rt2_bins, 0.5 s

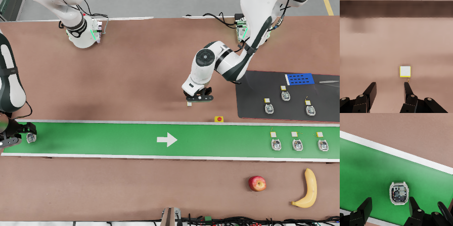R 636 -656 140, 0 -3 -100, 31 -95 3, 66. L 422 145 71, 0 1 -100, 0 -100 -1, 49. Camera 859 22 1055, -33 -1 -94, 0 100 -2

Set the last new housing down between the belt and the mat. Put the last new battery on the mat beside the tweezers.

0 130 118 128 128 128 130 66 125 119 124 128 128 128 116
